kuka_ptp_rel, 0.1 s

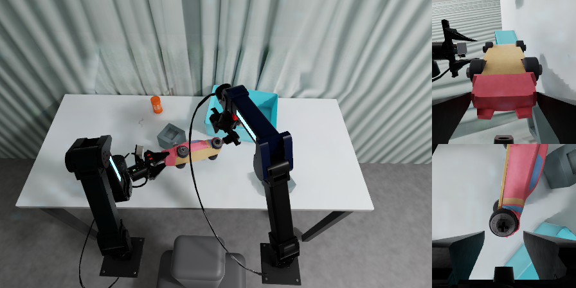R joints 23 129 116 -71 -10 79, 413 -45 195, 3 20 -98, 83 54 13, 52. L joints 12 122 21 82 64 -63, 332 161 142, 59 -80 -14, 4 21 -98, 90. Camera -142 -32 1003, 54 0 -84, 4 -100 2

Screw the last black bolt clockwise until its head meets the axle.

R: PTP_REL {A1 -1.17, A2 -5.51, A3 -5.67, A4 3.28, A5 1.02, A6 -1.57}
R: GRIP(54.2)
L: PTP_REL {A1 -0.44, A2 -1.66, A3 -0.07, A4 -1.99, A5 -0.49, A6 1.57}
L: GRIP(52.6)
